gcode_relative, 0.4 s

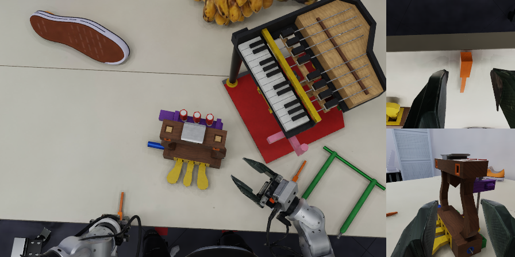R 254 -67 130, 58 80 17, 81 -59 0, 42. L 164 212 24, 34 -3 -94, 8 100 0, 39. Camera 87 38 933, 31 0 -95, -2 -100 0

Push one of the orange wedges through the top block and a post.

T1 G91 G1 X0.0 Y0.0 Z0.0 A0.0 B0.0 C0.0 S42.3
T2 G91 G1 X2.7 Y-0.1 Z-9.4 A0.0 B0.0 C0.0 S39.8
